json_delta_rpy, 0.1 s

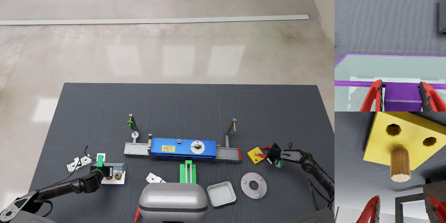R 446 -490 78, 37 44 -82, -77 64 -1, 42. L 362 344 113, 52 0 -86, -3 -100 -1, 30. Camera 62 -3 1261, 48 2 -88, -1 -100 -2

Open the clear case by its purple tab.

{"right": {"grip": 0.47}, "left": {"position": {"x": 4.4, "y": -0.5, "z": -0.3}, "rotation": {"roll": 0.0, "pitch": 1.6, "yaw": -0.1}, "grip": 0.31}}
